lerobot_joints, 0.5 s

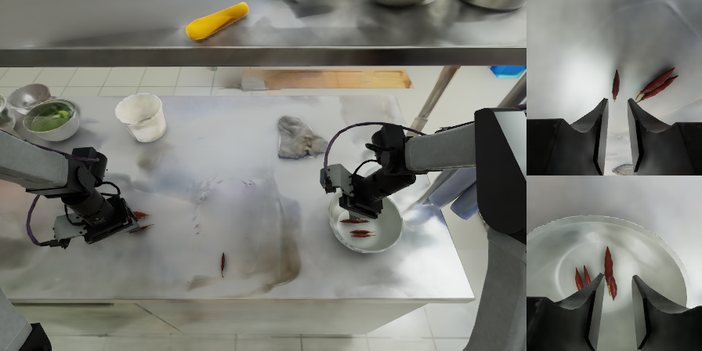R joints 5 128 72 -28 -26 -81, 389 -221 52, 7 45 -89, 100 -6 5, 28. L joints 10 120 52 -20 0 -112, 323 324 35, 4 1 -100, 85 53 3, 20. Camera 23 -28 700, 58 4 -82, 7 -100 -1
{"right_j1.pos": 4.9, "right_j2.pos": 127.9, "right_j3.pos": 72.5, "right_j4.pos": -27.6, "right_j5.pos": -26.4, "right_j6.pos": -80.8, "right_grip.pos": 33, "left_j1.pos": 9.8, "left_j2.pos": 119.7, "left_j3.pos": 52.2, "left_j4.pos": -20.4, "left_j5.pos": -0.2, "left_j6.pos": -112.2, "left_grip.pos": 23}

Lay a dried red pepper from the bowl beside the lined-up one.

{"right_j1.pos": 5.0, "right_j2.pos": 127.9, "right_j3.pos": 72.3, "right_j4.pos": -28.3, "right_j5.pos": -26.6, "right_j6.pos": -80.8, "right_grip.pos": 34, "left_j1.pos": 9.8, "left_j2.pos": 119.7, "left_j3.pos": 52.2, "left_j4.pos": -20.4, "left_j5.pos": -0.2, "left_j6.pos": -112.2, "left_grip.pos": 24}
